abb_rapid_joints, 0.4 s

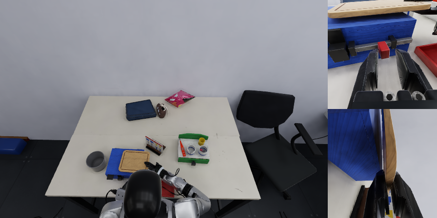R joints -28 -34 49 -7 -55 -7 -8, 268 39 83, 54 84 -4, 5 2 100, 7. L joints 39 14 -8 -20 -5 -26 -11, 171 126 43, 95 -28 -14, -29 -96 0, 24. Camera -116 -47 1008, 66 -2 -75, -1 -100 1
T_ROB_R: MoveAbsJ [-28.4,-33.7,49.4,-6.5,-54.6,-7.3,-7.7], vmax, fine, tool0;
T_ROB_R: g_MoveTo 7.0;
T_ROB_L: MoveAbsJ [39.4,14.4,-8.5,-20.1,-4.9,-25.9,-10.8], vmax, fine, tool0;
T_ROB_L: g_MoveTo 23.6;

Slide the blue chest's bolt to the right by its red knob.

T_ROB_R: MoveAbsJ [-34.3,-45.3,30.5,-22.8,-13.9,-4.3,20.6], vmax, fine, tool0;
T_ROB_R: g_MoveTo 0.0;
T_ROB_L: g_MoveTo 24.2;
